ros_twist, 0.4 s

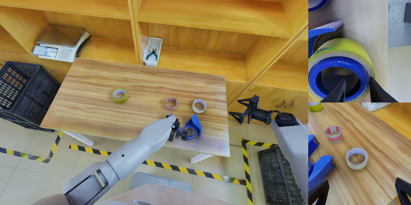R 574 -285 213, 45 74 -50, 86 -51 0, 90. L 394 41 56, -1 0 -100, -99 10 1, 32. Base. Head 11 63. Camera 147 72 946, 45 9 -89, 20 -98 0

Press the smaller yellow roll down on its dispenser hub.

right_twist: {linear: {x: 0.000, y: 0.000, z: 0.000}, angular: {x: 0.00, y: 0.00, z: 0.00}}
right_gripper: {position: 0.090}
left_twist: {linear: {x: 0.006, y: -0.003, z: 0.046}, angular: {x: -0.03, y: 0.00, z: -0.02}}
left_gripper: {position: 0.033}
cmd_vel: {linear: {x: 0.000, y: 0.000}, angular: {z: 0.000}}
head: {pan: 0.00, tilt: 0.00}
